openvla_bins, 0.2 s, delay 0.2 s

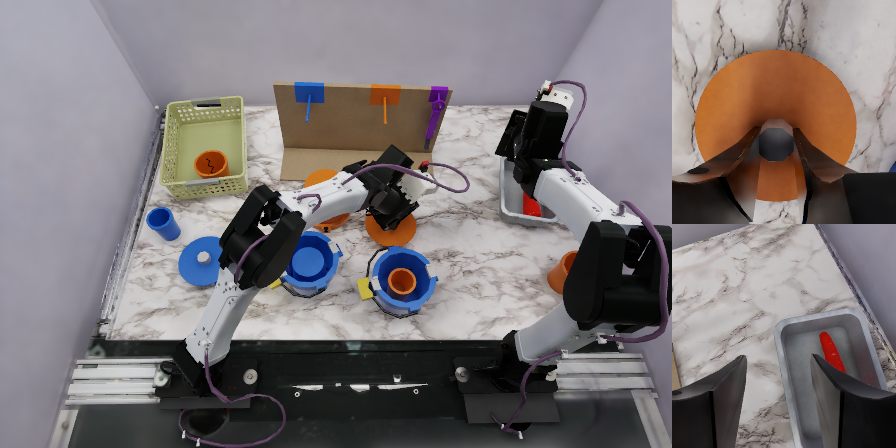R 420 -183 868, 35 -52 78, 92 33 -20, 52. L 139 -10 938, 53 22 82, 42 78 -47, 26. Camera 852, 0 -49 -87

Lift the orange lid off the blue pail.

128 128 128 128 128 128 149 128 128 128 129 127 129 0
